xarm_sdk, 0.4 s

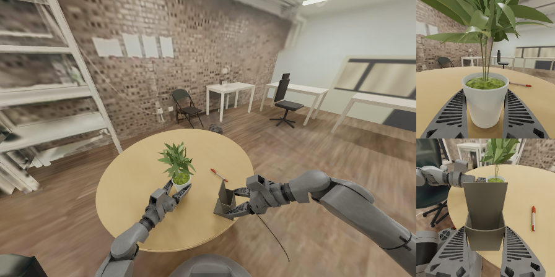R 370 -76 107, 25 68 -69, 94 -34 0, 96. L 512 167 65, 91 -39 -14, -39 -92 0, 98. Base. Camera 49 27 657, 84 -1 -54, 0 -100 1
right.set_servo_cartesian([370.2, -76.1, 106.7, 179.7, -46.2, 70.5])
right.set_gripper_position(682)
left.set_servo_cartesian([511.8, 166.5, 65.2, 179.4, -81.8, -22.7])
left.set_gripper_position(692)
base.move(0.0, 0.0, 0.0)

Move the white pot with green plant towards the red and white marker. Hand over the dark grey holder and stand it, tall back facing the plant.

right.set_servo_cartesian([370.2, -76.1, 106.7, 179.5, -46.2, 70.6])
right.set_gripper_position(390)
left.set_servo_cartesian([512.1, 166.5, 61.8, 179.4, -81.8, -22.7])
left.set_gripper_position(408)
base.move(-0.1, -0.3, 0.0)
